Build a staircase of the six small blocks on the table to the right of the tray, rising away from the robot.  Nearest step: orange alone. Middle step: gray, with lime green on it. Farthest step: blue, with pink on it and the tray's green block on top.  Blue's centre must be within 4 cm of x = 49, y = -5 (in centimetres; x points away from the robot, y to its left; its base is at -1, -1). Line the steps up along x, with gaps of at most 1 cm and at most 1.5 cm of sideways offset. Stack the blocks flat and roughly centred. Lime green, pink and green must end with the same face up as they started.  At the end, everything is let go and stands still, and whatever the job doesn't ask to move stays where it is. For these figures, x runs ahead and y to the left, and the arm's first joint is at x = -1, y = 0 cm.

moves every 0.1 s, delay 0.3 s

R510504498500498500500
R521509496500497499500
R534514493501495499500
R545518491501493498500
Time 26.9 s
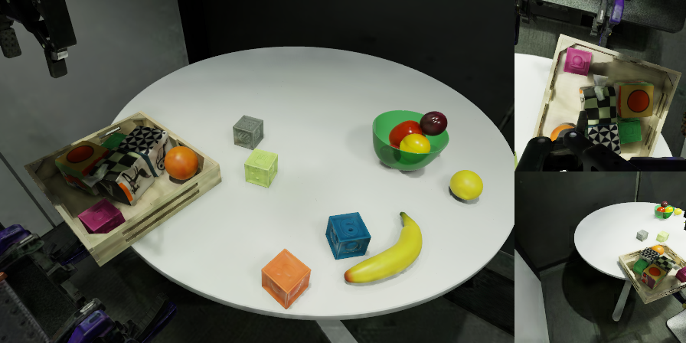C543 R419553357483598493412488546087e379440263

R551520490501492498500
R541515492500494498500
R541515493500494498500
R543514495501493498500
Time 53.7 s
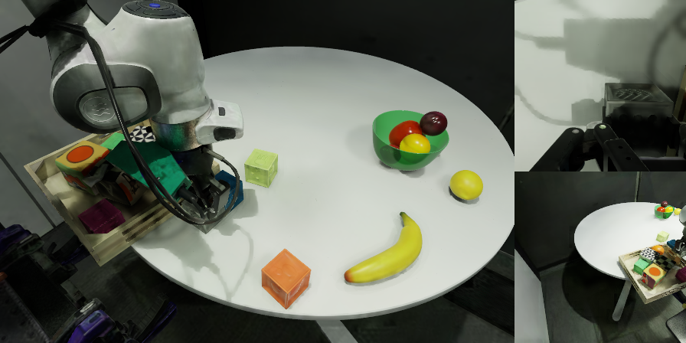C543 R468618348501600500422500562049e417458315

R500498501
R501498502
R501498502
R501498502
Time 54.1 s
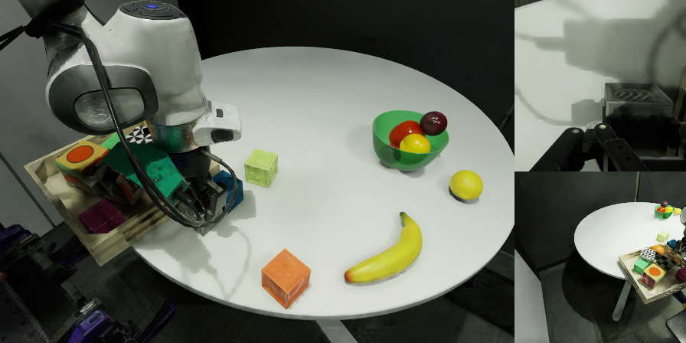C543 R468618347500600500422500562049e416458314

R501498502
hold
hold
hold
hold
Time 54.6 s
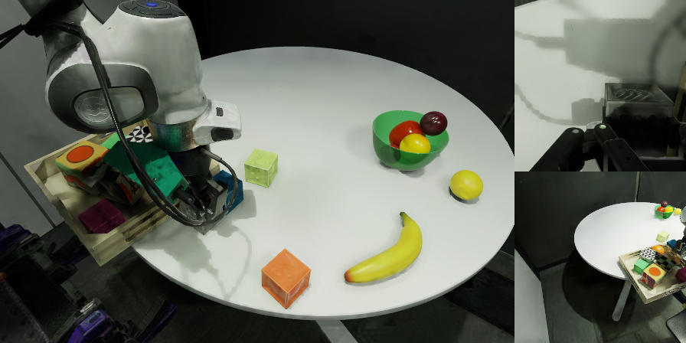C543 R468618347500600500422500562049e416458314

hold
R500501500499500501527
R500501500499500501527
R501500501499500500527
R502500502500500500521
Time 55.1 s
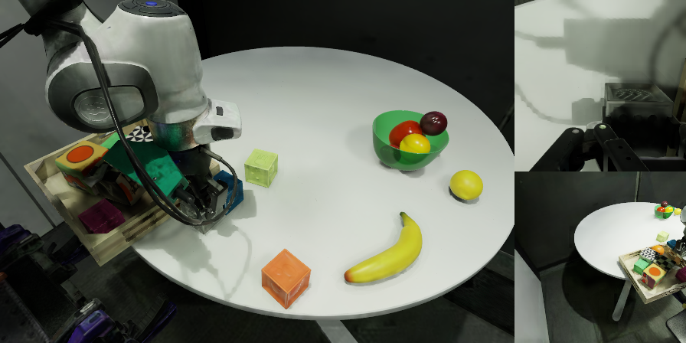C543 R468618347500600501422500562049e416458314

R501500502500499500513
hold
hold
hold
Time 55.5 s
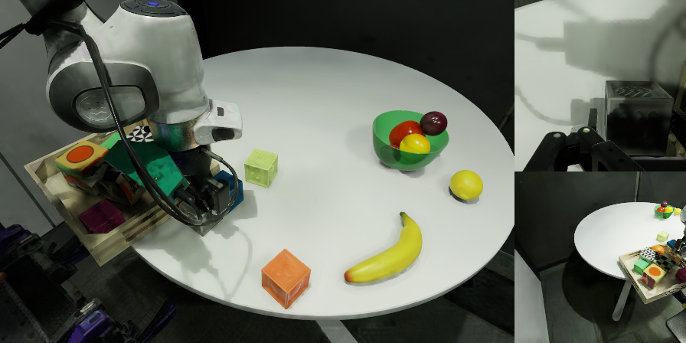C543 R468618347500600500422500563073e416458314

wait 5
R495493496
R490484492
R494464487
R498444483500502500500
R509446476501504500500
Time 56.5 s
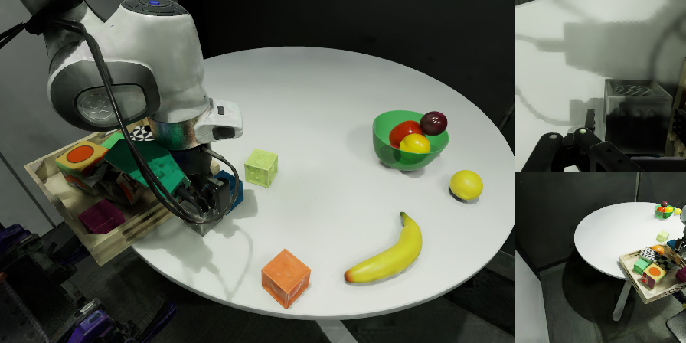C543 R468617347500600500421500562075e415457313

R517456472502506500500
R522471468502506500500
R528487467500505500506
R534498469500504500506
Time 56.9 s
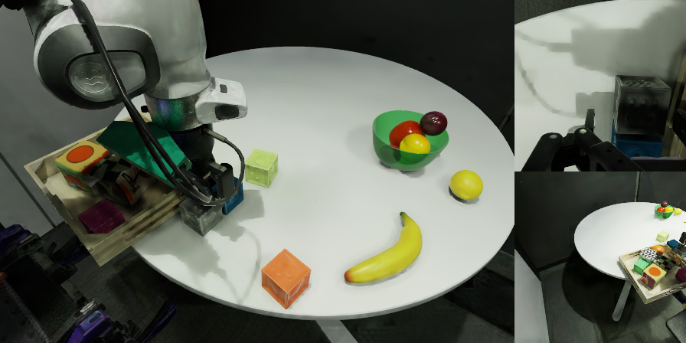C543 R471606343500600499421501561075e411451307

R539503471500504500500
R532505481
R533508480500503500500
R533510478500503501500
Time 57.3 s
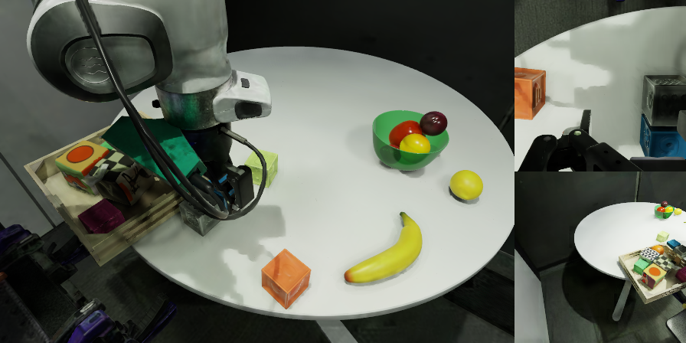C543 R479601334500600500424500565082e411449300

R536512473500504501500
R530511478500503501500
R530512478500503500505
R528513481500503500505
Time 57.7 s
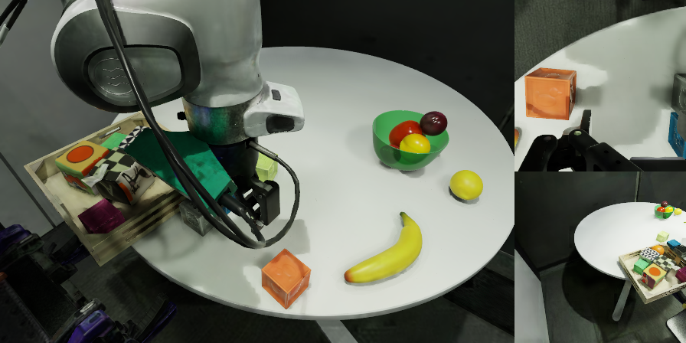C543 R488601327500600500426500567082e415450300

R526513482500503500500
R525513483501503500500
R522512486501503500500
R516510492
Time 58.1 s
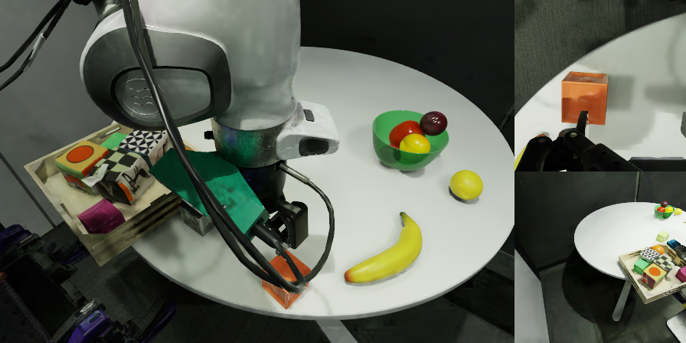C543 R495602320500600499427501568087e419452300

R513511495
R511511498
R510512498
R510512497501502501500
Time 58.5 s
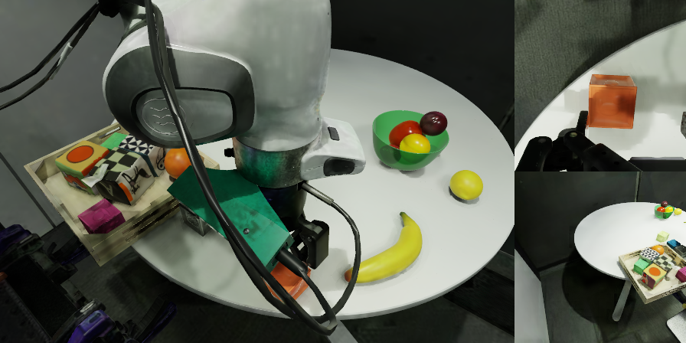C543 R500604314500600499428501570087e423454300

R510513497
R511513497
R510512498
R508510499
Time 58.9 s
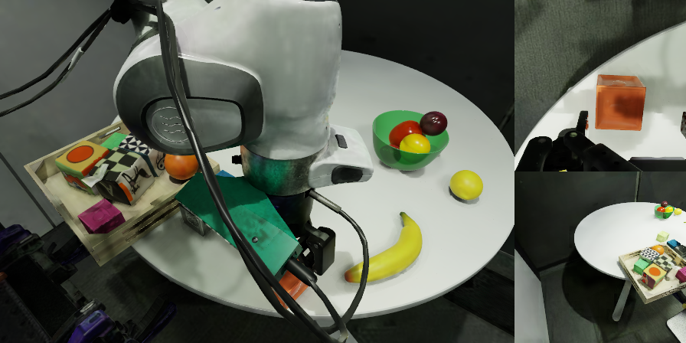C543 R502606313500600499428501570087e425455300

R506508501
R504507502
R503506503
R503505502
